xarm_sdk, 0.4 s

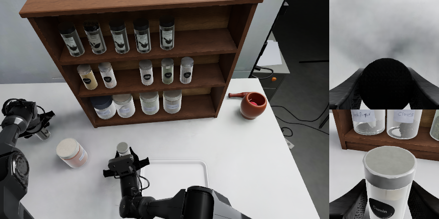R 326 145 68, 93 21 -29, 22 -97 0, 42. L 447 499 95, 36 33 -87, 64 -76 -2, 42. Camera 9 -3 778, 58 -2 -81, -6 -100 -2
right.set_servo_cartesian([326.3, 145.1, 68.0, -179.5, -72.9, 12.4])
right.set_gripper_position(360)
left.set_servo_cartesian([446.9, 499.1, 94.5, -178.4, -29.0, 39.4])
left.set_gripper_position(360)

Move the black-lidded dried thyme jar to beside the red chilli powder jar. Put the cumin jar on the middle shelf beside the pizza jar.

right.set_servo_cartesian([366.4, 144.3, 119.0, -160.0, -73.2, 9.4])
right.set_gripper_position(0)
left.set_servo_cartesian([380.9, 479.5, 100.5, -177.4, -27.7, 32.2])
left.set_gripper_position(0)
